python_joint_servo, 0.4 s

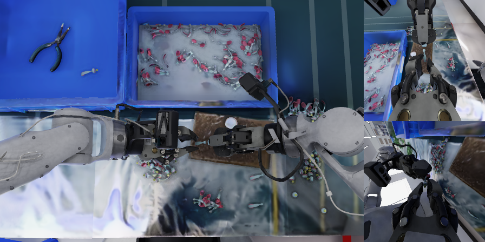R joints -63 -36 48 -109 28 16 53, 314 -63 148, 0 87 -49, 0 -49 -87, 10. L joints 33 -45 0 -97 51 -27 9, 311 -20 118, 0 -93 -36, -100 0 -1, 8. Camera 236 2 898, 16 0 -99, 1 -100 0
right.servo_j([-1.096, -0.622, 0.844, -1.904, 0.486, 0.273, 0.920])
right.gripper.move(0.010)
left.servo_j([0.570, -0.783, 0.003, -1.694, 0.882, -0.476, 0.159])
left.gripper.move(0.008)

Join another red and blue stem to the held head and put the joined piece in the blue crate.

right.servo_j([-1.091, -0.651, 0.827, -1.893, 0.467, 0.280, 0.912])
right.gripper.move(0.000)
left.servo_j([0.570, -0.783, 0.003, -1.694, 0.883, -0.478, 0.159])
left.gripper.move(0.000)
